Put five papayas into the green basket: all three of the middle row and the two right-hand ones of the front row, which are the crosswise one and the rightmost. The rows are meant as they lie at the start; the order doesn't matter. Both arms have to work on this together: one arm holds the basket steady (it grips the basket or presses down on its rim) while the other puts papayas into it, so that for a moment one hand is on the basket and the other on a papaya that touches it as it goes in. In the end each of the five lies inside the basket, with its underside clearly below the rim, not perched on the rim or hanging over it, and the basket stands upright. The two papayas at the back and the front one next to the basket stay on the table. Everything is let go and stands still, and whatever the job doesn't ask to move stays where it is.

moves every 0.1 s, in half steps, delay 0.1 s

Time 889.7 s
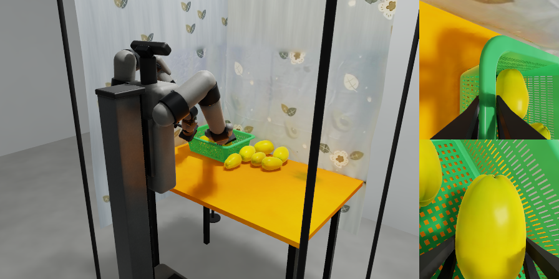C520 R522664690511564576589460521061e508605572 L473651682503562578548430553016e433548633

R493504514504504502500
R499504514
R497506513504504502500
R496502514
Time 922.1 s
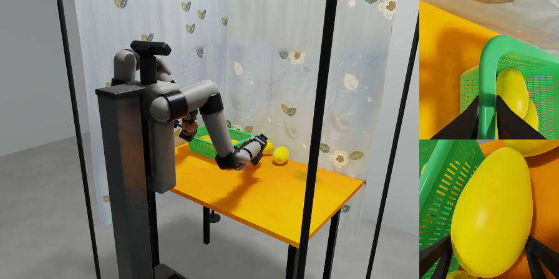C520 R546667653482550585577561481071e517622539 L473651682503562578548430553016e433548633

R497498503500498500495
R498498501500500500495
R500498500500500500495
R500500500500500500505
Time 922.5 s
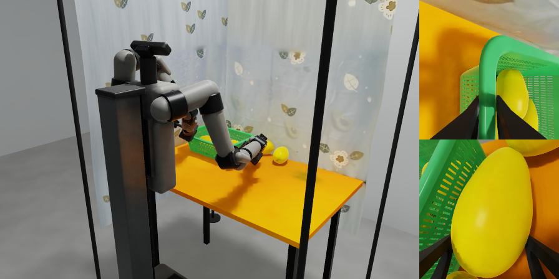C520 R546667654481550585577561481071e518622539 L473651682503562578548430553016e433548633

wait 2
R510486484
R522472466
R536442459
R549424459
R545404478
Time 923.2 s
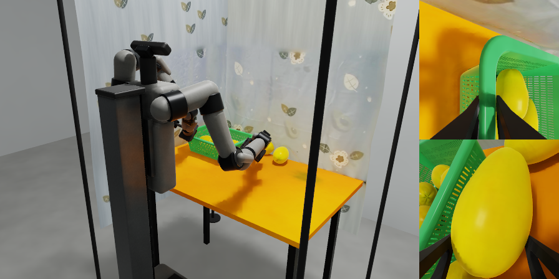C520 R550659648480550584577561482071e520621535 L473651682503562578548430553016e433548633

R540390492
R520400509497488487500
R500420518491474479500
R475448520486468477500
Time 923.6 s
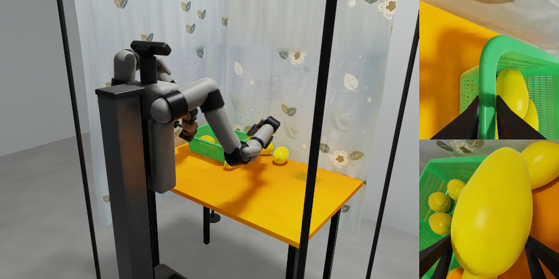C520 R555641647478553582580557485071e526615536 L473651682503562578548430553016e433548633

R474462522485470476500
R469476518485470476500
R465480521486470477500
R467486520486472477500
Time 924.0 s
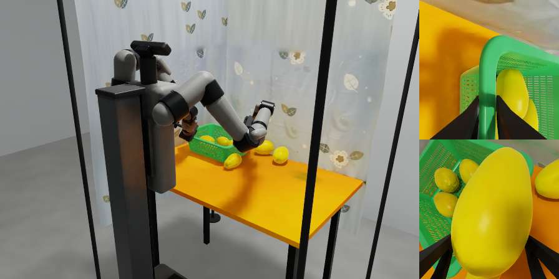C520 R547635651470565570590543500071e533602541 L473651682503562578548430553016e433548633

R469490518485472479500
R466490518485472479500
R467490523486472477500
R461488525488470479500
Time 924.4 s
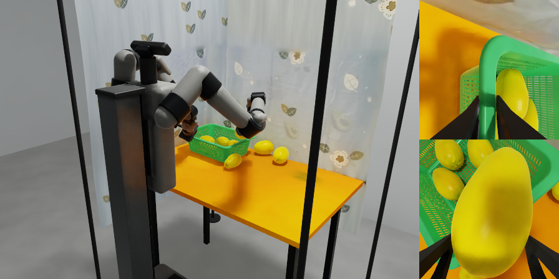C520 R540636654468577555595529515071e536591548 L473651682503562578548430553016e433548633

R462492524488470479500
R464494525489470478500
R462496526489470478500
R459504526489470478500
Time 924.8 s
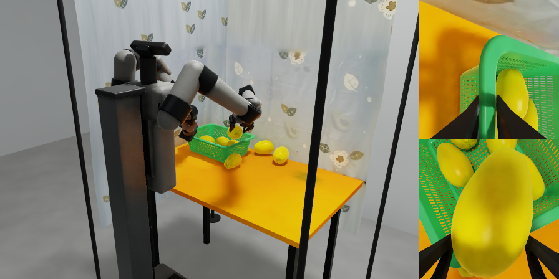C520 R532637657470587539593517532071e534580557 L473651682503562578548430553016e433548633

R462510526489468478500
R470522520488468479500
R476530515488470479500
R486540509488470479500
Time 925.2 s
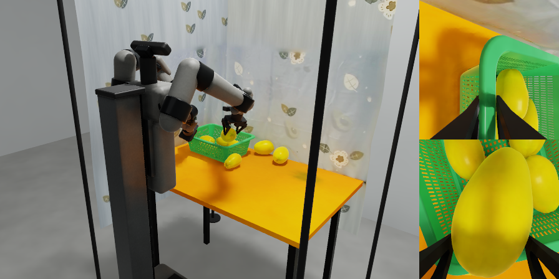C520 R526642660477594525586507551071e529573566 L473651682503562578548430553016e433548633

R493546504486470480500
R497526503493482488500
R497520505495486491500
R498524507494484490500
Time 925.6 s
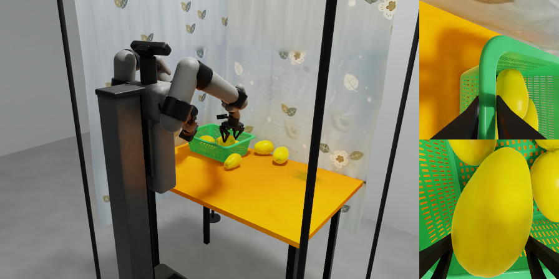C520 R525650660485598514577503563071e524572572 L473651682503562578548430553016e433548633

R497530503494486490500
R491524502495488494500
R494522502497494497500
R497522500
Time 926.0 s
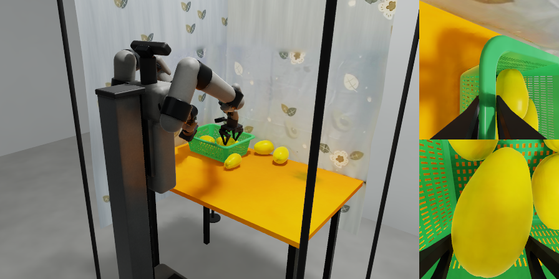C520 R525654661491599510571500570071e520572575 L473651682503562578548430553016e433548633

R497520500
R498516501
R500514503
R499514506
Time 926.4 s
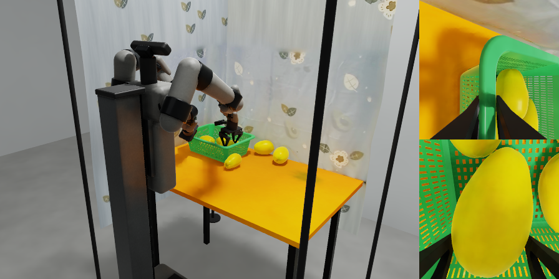C520 R525657660491599508571501571071e519574576 L473651682503562578548430553016e433548633

R500514503
R498512501501500502515
R497508503501500502515
R498506501501500502511
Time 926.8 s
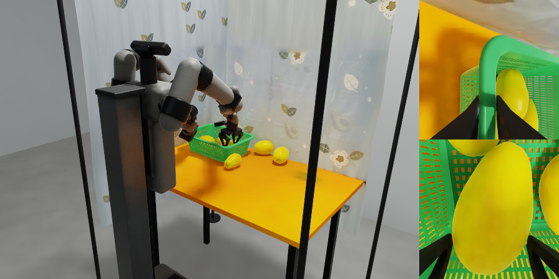C520 R525659660491599508570500571079e518574576 L473651682503562578548430553016e433548633

R498502504
R498502504
hold
hold
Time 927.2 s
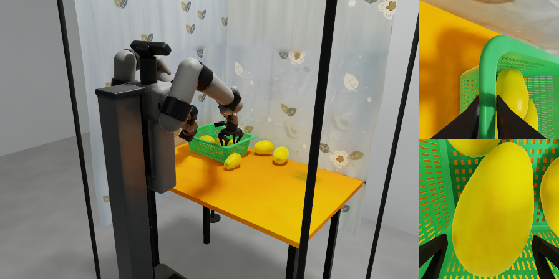C520 R525659661491599509570500571084e518575576 L473651682503562578548430553016e433548633

hold
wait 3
R498476494
R497454487
R501434479 L500500500500500500540
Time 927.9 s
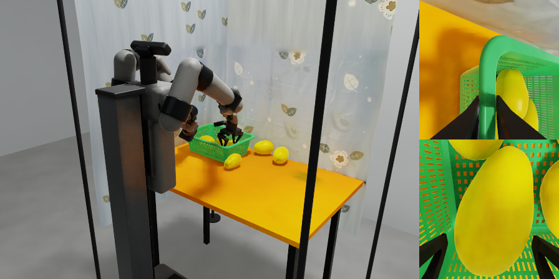C520 R523657661490599510570500572084e520574575 L473651682503562578548430553016e433548633

R510428471 L500500500500500500540
R512434467 L500500500500500500534
R514444454 L500500500500500500514
R518454441
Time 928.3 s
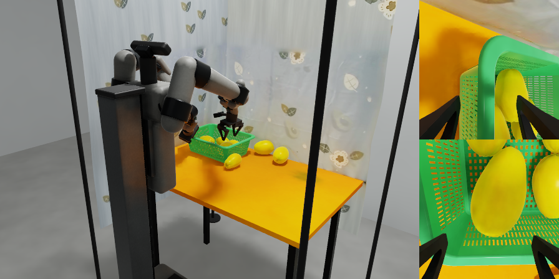C520 R524644657490599511569499572084e526567569 L473651682503562578548430553059e433548633

R525458430
R522474451
R521480454 L500492487
R516484450 L501484479
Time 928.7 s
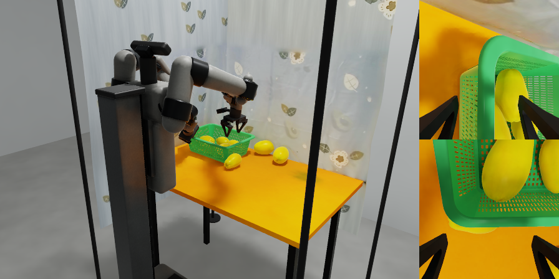C520 R528637647490599510569499572084e533561559 L473651682503562578548430553061e433548633

R516484448 L501482476
R522488461 L502480490e484494503
R509496477 L498482488e483496504
R498500488 L496484485
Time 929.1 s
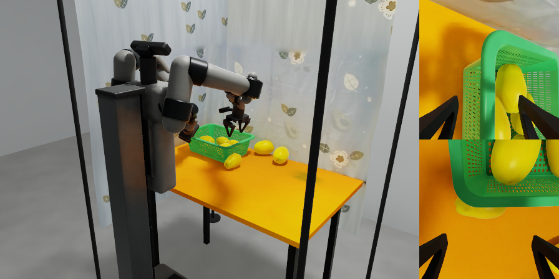C520 R531634640491599510570499572084e536558553 L474648678503562578548430554061e432546633

R494500492 L496486483
R495500494 L497488487
R496500493 L501484492
R496500493 L501486492
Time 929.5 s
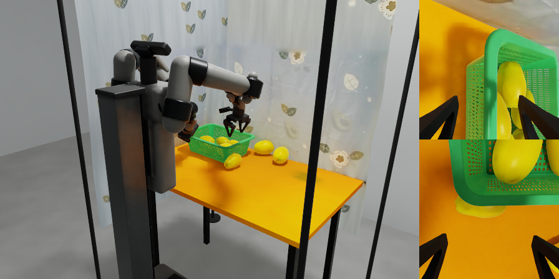C520 R531634639491599510570499572085e536558553 L473647675503563578548431554061e430545633

R496500495 L499488490
L499488493
L499490493
L500492497
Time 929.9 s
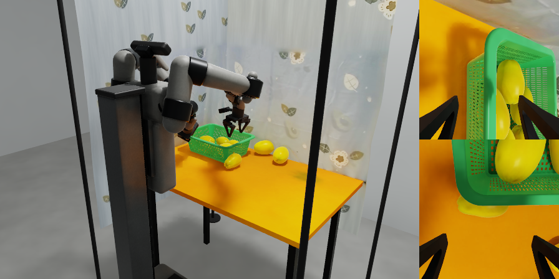C520 R530634639490599509570500572085e536558553 L473645673503563578548431554061e430544633

L499496498
L500496500
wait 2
L500496500
hold
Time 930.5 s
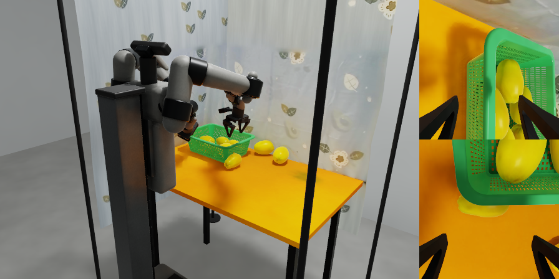C520 R530634639490599509570500572085e536558553 L473644672503563578548431554061e430544633

hold
hold
hold
hold
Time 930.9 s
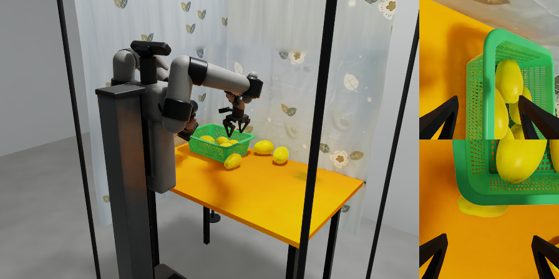C520 R530634639490599509570500572085e536558553 L473644672503562578548431553061e429543633

hold
hold
hold
hold
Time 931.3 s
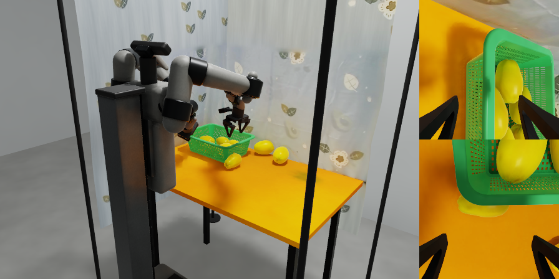C520 R530634639490599509570500572085e536558553 L473644672503562578548431553061e429543633

hold
hold
hold
hold
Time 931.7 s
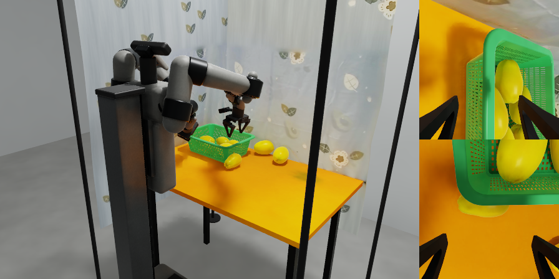C520 R530634639490599509570500572085e536558553 L473644672503562578548431553061e429543633

done
